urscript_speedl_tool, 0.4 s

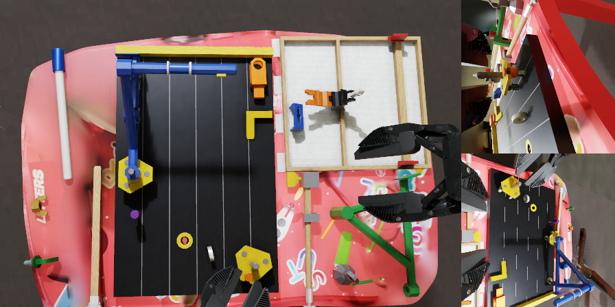R 233 660 63, -76 65 -4, -5 0 100, 50. L 83 772 -89, 45 50 74, -85 0 53, 24. Camera 858, 8 99 14, 100 -8 0

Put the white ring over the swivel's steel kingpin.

speedl(in_tool([0.000, 0.000, 0.000, 0.00, 0.00, 0.00]), a=5) # right
rq_move(101) # right
speedl(in_tool([0.004, 0.062, -0.038, 0.42, 0.12, 0.30]), a=5) # left
rq_move(144) # left
